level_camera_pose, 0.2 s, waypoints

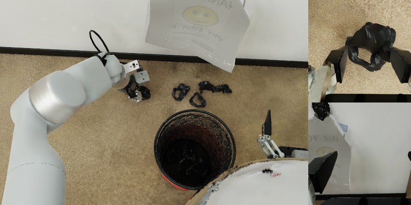R 305 672 221, 10 -5 99, 99 -2 -11, 98. L -50 1128 452, 33 94 11, 30 0 -95, 57. Camera 1180, 0 94 34, 100 0 0
R576668305510495599599498489098 L487782363533594511530500405057

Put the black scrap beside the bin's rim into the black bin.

L494767359535593505530494405016
